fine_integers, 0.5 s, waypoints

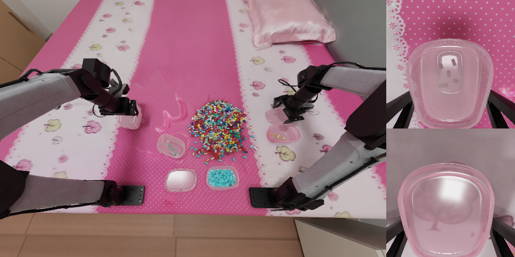R 371 -430 16, -3 -4 -100, -97 -24 4, 96. L 334 318 87, 22 -1 -98, -2 -100 0, 86. Camera 54 14 552, 40 1 -92, 1 -100 0
37132,-42972,1619,24379,-19059,-31,9592,33378,31759,8705,31186,-238,3483,8595

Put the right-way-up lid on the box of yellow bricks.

37183,-42749,1827,24447,-19146,-47,8834,33351,31758,8674,31185,-238,3481,8138
